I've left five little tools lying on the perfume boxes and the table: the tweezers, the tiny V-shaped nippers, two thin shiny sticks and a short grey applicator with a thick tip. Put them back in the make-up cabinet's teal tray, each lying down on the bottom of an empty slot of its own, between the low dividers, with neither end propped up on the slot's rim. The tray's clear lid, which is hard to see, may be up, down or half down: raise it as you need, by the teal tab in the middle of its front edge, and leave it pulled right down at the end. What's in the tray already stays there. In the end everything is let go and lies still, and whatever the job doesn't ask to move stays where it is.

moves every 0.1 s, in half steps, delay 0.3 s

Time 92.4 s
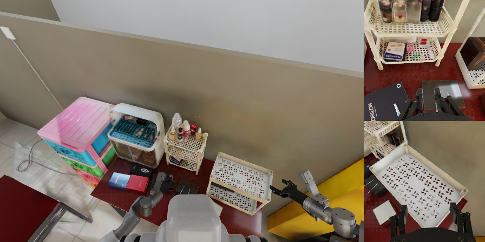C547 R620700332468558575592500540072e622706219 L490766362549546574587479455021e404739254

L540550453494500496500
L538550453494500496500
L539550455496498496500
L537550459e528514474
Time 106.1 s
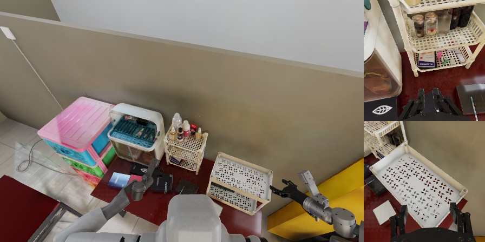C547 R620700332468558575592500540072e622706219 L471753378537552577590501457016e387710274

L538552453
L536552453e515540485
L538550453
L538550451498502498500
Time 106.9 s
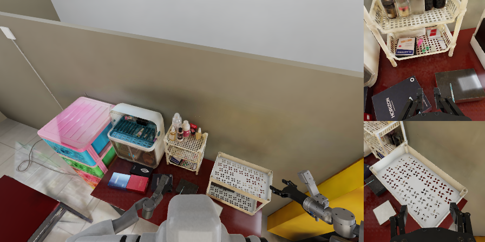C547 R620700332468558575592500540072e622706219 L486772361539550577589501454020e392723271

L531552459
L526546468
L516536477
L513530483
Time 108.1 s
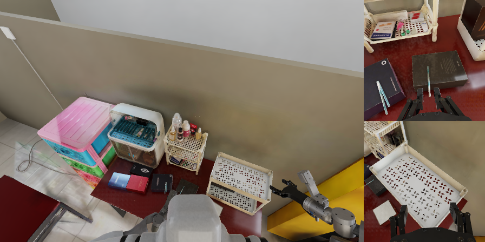C547 R620700332468558575592500540072e622706219 L497791349540550577588500453020e400736266

L502512500
L500504498
hold
hold
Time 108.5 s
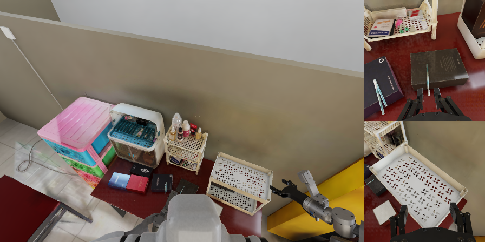C547 R620700332468558575592500540072e622706219 L498794349540550576588500453020e401738266

hold
L507520513502502500500
L516540527504502498500
L517550533504502498500
L514548529504502500500
L510540523
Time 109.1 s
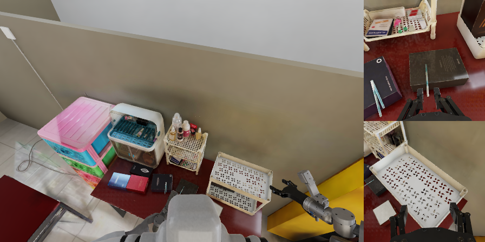C547 R620700332468558575592500540072e622706219 L499796350542549577588500452020e403739267

L507532515
L503516508500500500494
L500506504500500500494
L500500502500500500490
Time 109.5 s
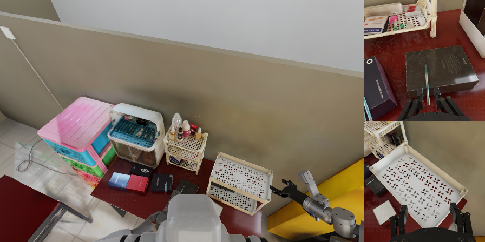C547 R620700332468558575592500540072e622706219 L502804355543547577587500451020e407744269

L500500502500500500491
L500500500500500500493
L500500500500500500495
hold
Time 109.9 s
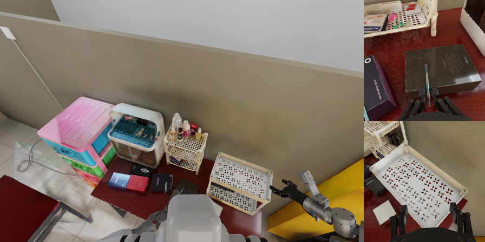C547 R620700332468558575592500540072e622706219 L502806356543547577587500451010e408745269

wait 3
L500488500500500500504
L500476500
L496450500
L492432503
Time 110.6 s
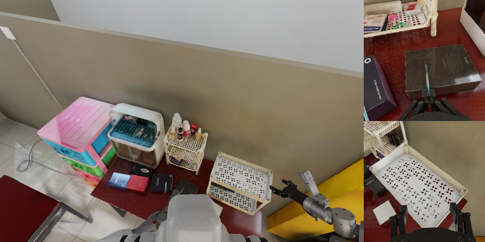C547 R620700332468558575592500540072e622706219 L502806356543547577587500451003e408744269

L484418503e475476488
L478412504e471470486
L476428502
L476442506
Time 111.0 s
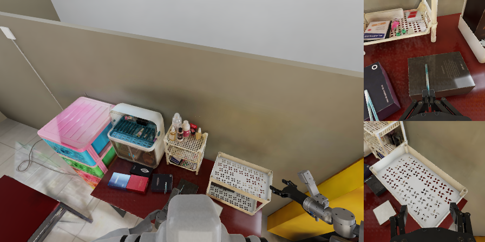C547 R620700332468558575592500540072e622706219 L501796356543548577587500451003e405741269

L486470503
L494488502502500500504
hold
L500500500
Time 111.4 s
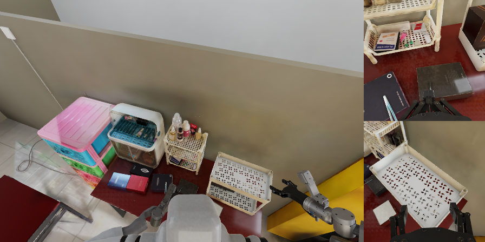C547 R620700332468558575592500540072e622706219 L497783356543547577587500451000e400736268

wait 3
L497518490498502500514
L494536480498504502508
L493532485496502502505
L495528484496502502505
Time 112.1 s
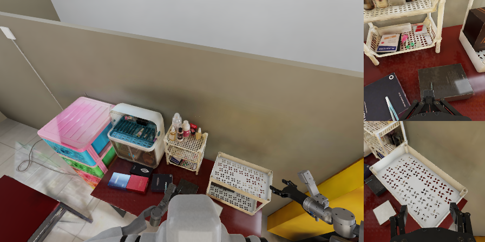C547 R620700332468558575592500540072e622706219 L497783356543547577587500451001e399735268

L497528486498502502506
L495532482
L495520488
L497516490496502500507
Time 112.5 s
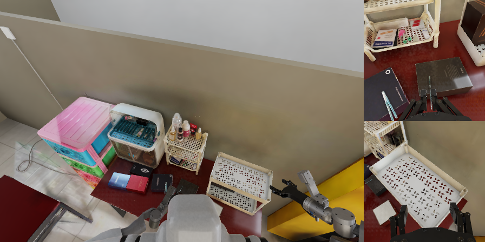C547 R620700332468558575592500540072e622706219 L496788354544548576586501449010e399734267

L497516492498502500507
L495518492498502502505
L497518490
L497516490
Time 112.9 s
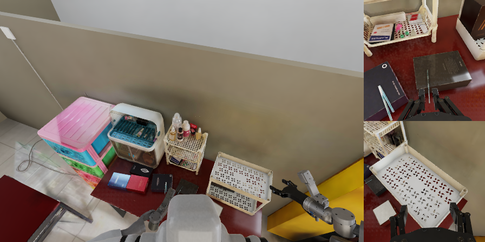C547 R620700332468558575592500540072e622706219 L496791352545549575586500448016e399734266

L497518490
L497514492
L500508496
hold
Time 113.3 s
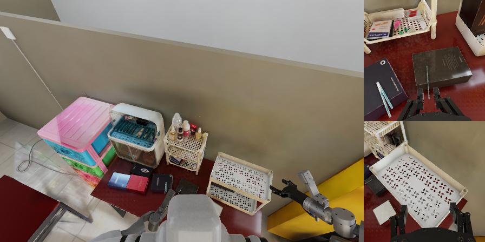C547 R620700332468558575592500540072e622706219 L495794350545550574585501448019e398734265

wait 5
L509518513500502498500
L516534529502502498500
L517538537504500498500
L517536533504500498500
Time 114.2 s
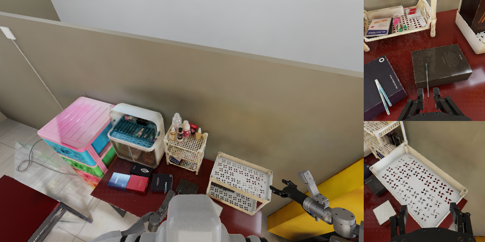C547 R620700332468558575592500540072e622706219 L495796350546550574585500447019e399735265

L510532523
L505528516
L503514510502500500495
L500502506502500500495
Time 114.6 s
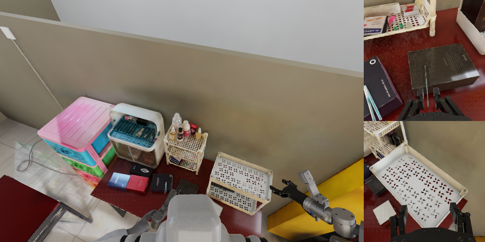C547 R620700332468558575592500540072e622706219 L499804355547548574585500447019e404741267

L500498504500500500492
L500498502500500500493
L500496502500500500494
L500496504500500500495
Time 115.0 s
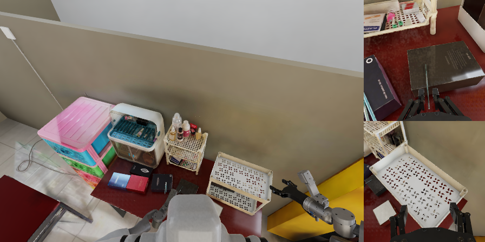C547 R620700332468558575592500540072e622706219 L499807357547548574585500447014e406743268

L500496504502500500495
L500496504
hold
hold
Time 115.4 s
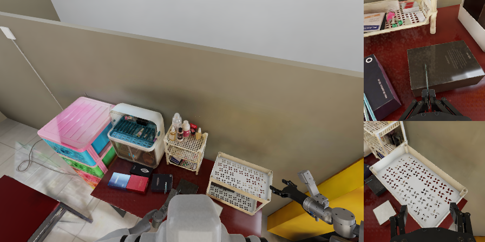C547 R620700332468558575592500540072e622706219 L499807357547548574584500446003e406743268

hold
L500486502500500500506
L500474502
L496448502
L492428503
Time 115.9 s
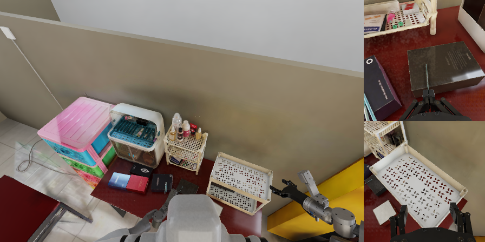C547 R620700332468558575592500540072e622706219 L499807357547548574584500446002e406742268

L484416505
L478412506
L474426506e471464488
L476440506e477470488
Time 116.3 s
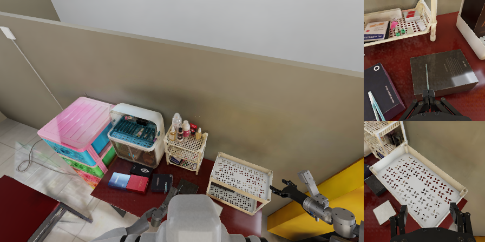C547 R620700332468558575592500540072e622706219 L498797356547548574584500446002e402739268

L486470501
L496488500
hold
hold
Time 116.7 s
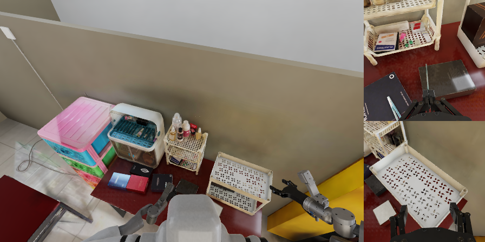C547 R620700332468558575592500540072e622706219 L494784358547548574585500447002e397732267

hold
L490484507
L477470516
L458446531502498500500
L447430542502496500500
L438418549504494502500
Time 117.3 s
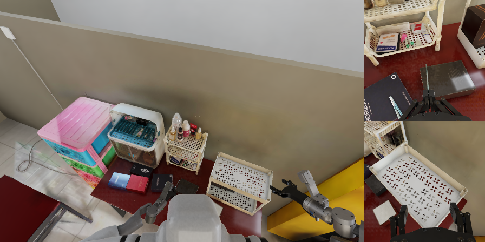C547 R620700332468558575592500540072e622706219 L492782358547548574584499446002e395730267

L434412551506494502500
L432412551506494502500
L430412552504494502500
L432416551504494502500
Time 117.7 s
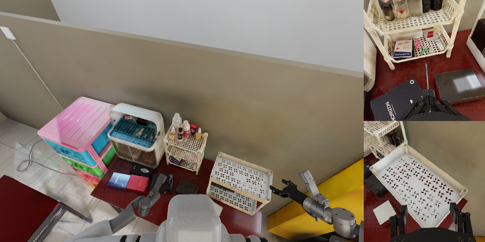C547 R620700332468558575592500540072e622706219 L482769365545548575586498449002e390718268

L430418554504494502500
L436432551504494502500
L442442549504494504500
L449452546
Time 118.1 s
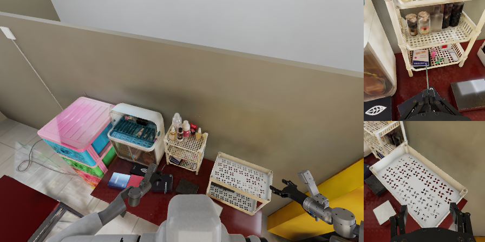C547 R620700332468558575592500540072e622706219 L468753374542548577588498453002e385701269

L452454548502496502500
L452460550500494502500
L456462552500494500500
L458466557500494500500
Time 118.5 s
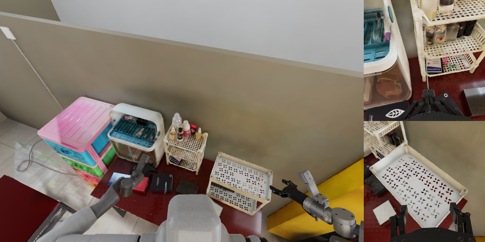C547 R620700332468558575592500540072e622706219 L458743383540548578589499455002e384693269

L459468559e516584529
L465472563500494500500e521580538
L465476565498492498500
L469480567
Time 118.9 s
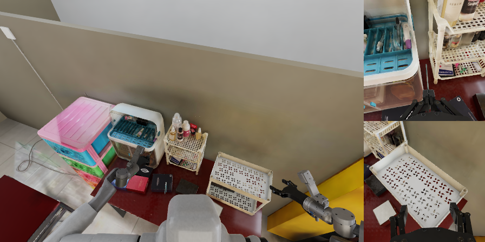C547 R620700332468558575592500540072e622706219 L449738393536550578591500458002e385702272

L469484567498496500500
L471492566496494502500
L475492568496496500500
L475496568496496500500
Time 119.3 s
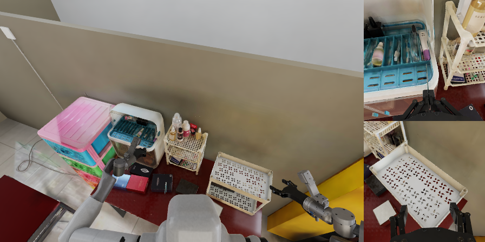C547 R620700332468558575592500540072e622706219 L442735405534552579592500461002e390714281

L475498568496496500500
L479502568496496500500
L479504570496496500500
L485506563496498500500
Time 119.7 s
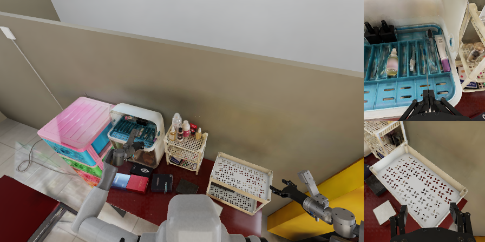C547 R620700332468558575592500540072e622706219 L437735418531555578593500463002e395717294

L488506553
L491502541498498502500
L492504531
L498504526
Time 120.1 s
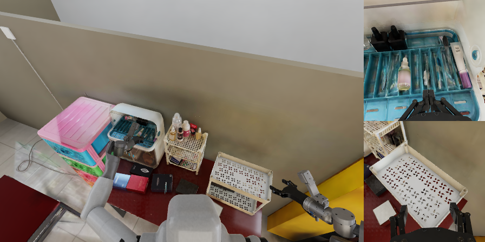C547 R620700332468558575592500540072e622706219 L433737431529558576594500465002e401716304

L498506522
L499502514
L499502512
L499504514
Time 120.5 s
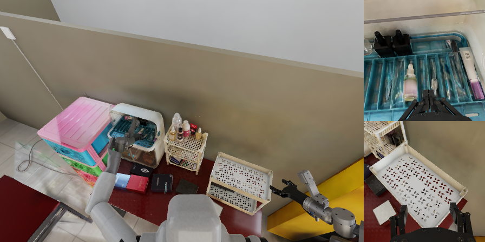C547 R620700332468558575592500540072e622706219 L432739437528559576594500465002e404714310

L501504514
L501504512
L503506512
L501504508
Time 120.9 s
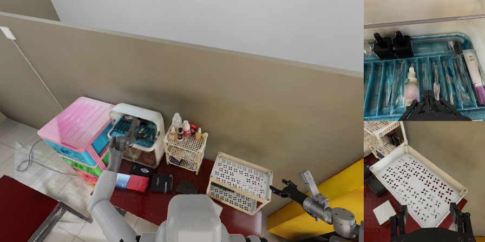C547 R620700332468558575592500540072e622706219 L433740440528559576594500465002e405714312

L500500504e498490504
L498496502e496490502
L494496502
L494496502
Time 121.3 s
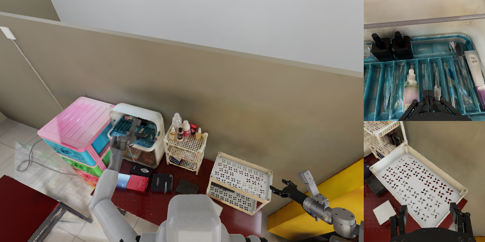C547 R620700332468558575592500540072e622706219 L433741441528559576594500465002e407714313

L496498502
L496498502
L496498502
L496498502
L498496502
L498496500
hold
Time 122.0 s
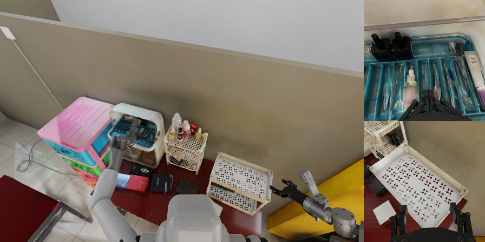C547 R620700332468558575592500540072e622706219 L433741441528559576594500465002e406713313

hold
L496498502500498500504
L494498502
L498498502500500500514
L498498500500500500507
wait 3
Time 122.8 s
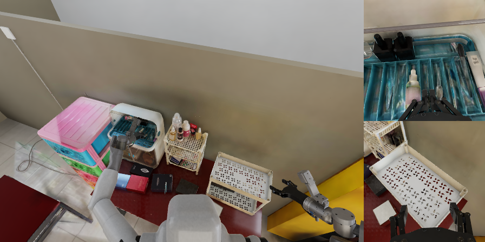C547 R620700332468558575592500540072e622706219 L432741442527559576594500466007e406713313

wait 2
L499490482
L497480464
L500476450500498500500
L507476439502498498500
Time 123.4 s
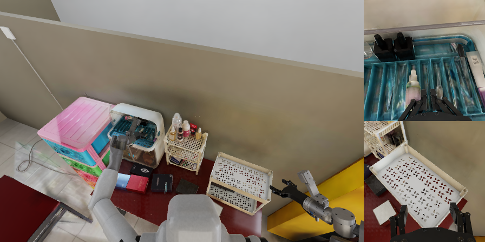C547 R620700332468558575592500540072e622706219 L432741441527559576594500466008e406713312

L517480434502498498500
L519484434502496500500
L525488434
L523492432502498500500
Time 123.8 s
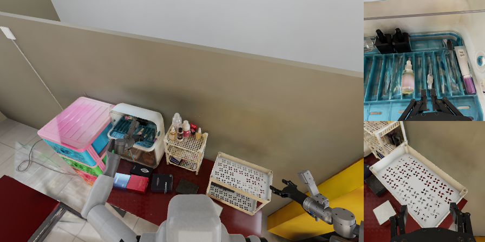C547 R620700332468558575592500540072e622706219 L433736431527558577595499468008e400714305

L525500434502496500500e472494446
L527504434502494500500e472488446
L527512434502494502500
L529518436502496500500
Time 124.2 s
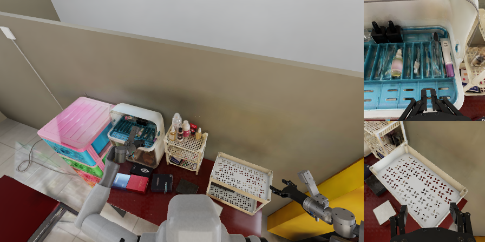C547 R620700332468558575592500540072e622706219 L437733417525557578596498470008e395717295

L529526438502496500506
L529532440502496500506
L532538441502496500507
L530542444502496500500
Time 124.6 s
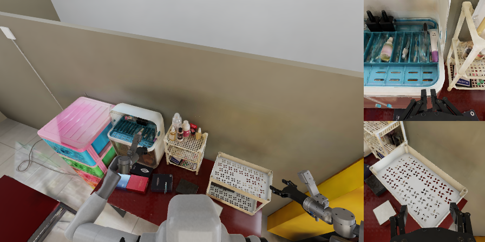C547 R620700332468558575592500540072e622706219 L443735405522555581597499475008e391715284

L532548447500496500505
L532550449500496500500
L534552451500496500505
L532556451500496500500
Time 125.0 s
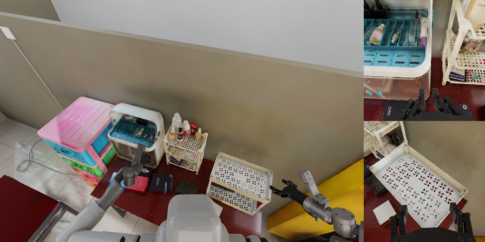C547 R620700332468558575592500540072e622706219 L448741394519553583598499479016e388712276

L534556453500496500505
L534558453500496500500
L536556453500496498505
L534556453498496498500
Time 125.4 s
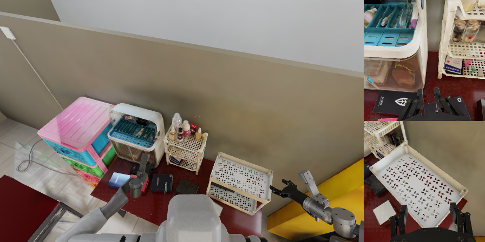C547 R620700332468558575592500540072e622706219 L454751385515551585599500483021e388714273

L536554453498496498505e521548480
L536554453500496498500e522550476
L536554449500496496500
L534554447498496498500
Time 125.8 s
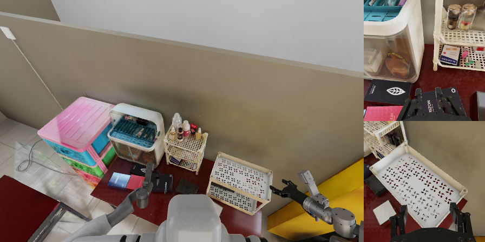C547 R620700332468558575592500540072e622706219 L460761377511550586599501486026e391720270

L534552447496496498500
L534550447498494498500
L532548445
L532552443496496498500
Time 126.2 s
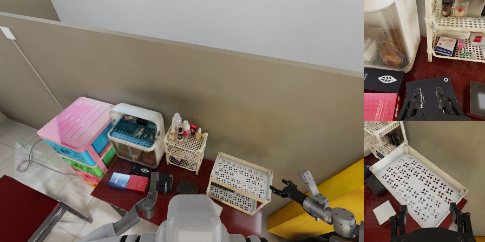C547 R620700332468558575592500540072e622706219 L466770368509549587599500490028e395729266

L524550450496494500500
L521544458
L516536469
L510530477496498500500e518516477
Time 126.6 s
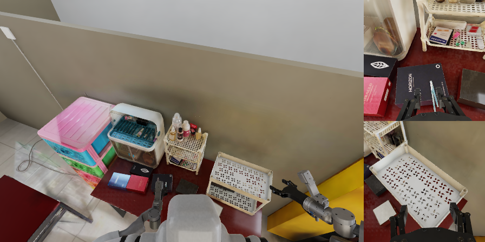C547 R620700332468558575592500540072e622706219 L472779358505549587600500494028e399735262

L507528483e518518477
L505526488
L501516492
L504514496
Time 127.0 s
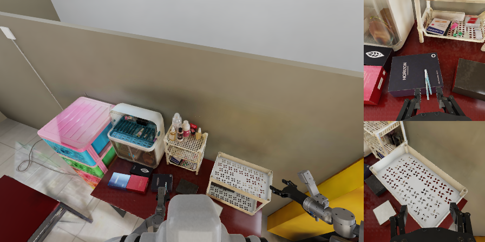C547 R620700332468558575592500540072e622706219 L475785352504550586600500495028e403739258

L504516498
L504516498
L502516500
L502516500e511510489
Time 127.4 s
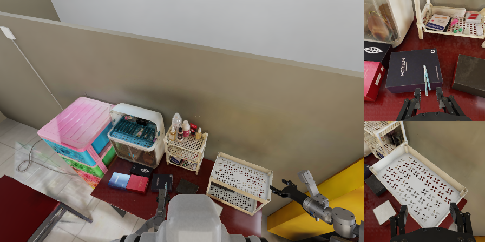C547 R620700332468558575592500540072e622706219 L475788351504551586600500495028e404740256

L500512500e509508489
L498508498
hold
hold
